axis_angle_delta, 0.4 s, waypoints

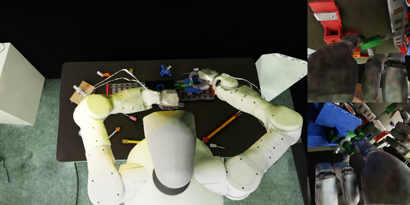R 503 -170 123, 1 64 -77, -100 1 -1, 12, tips -28 -87 195, -25 -103 195, -15 -76 100, 4 -80 92, 22 -87 79. L 382 -81 81, -1 -32 -95, 24 -92 31, 16, tips -31 92 191, -30 115 191, -12 79 97, 5 80 91, 24 86 80. Camera 3 52 1301, 32 -1 -95, -7 -100 -1

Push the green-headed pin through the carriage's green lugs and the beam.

right position: 0.0 0.0 0.0; rotation: 0.23 -0.23 -0.94 0.6; gripper: 0.0; thumb: 0.0 0.1 0.1; index: 0.0 0.0 0.0
left position: 0.7 -0.6 -0.2; rotation: -0.97 0.15 0.21 1.3; gripper: 0.0; index: 0.0 0.0 0.0
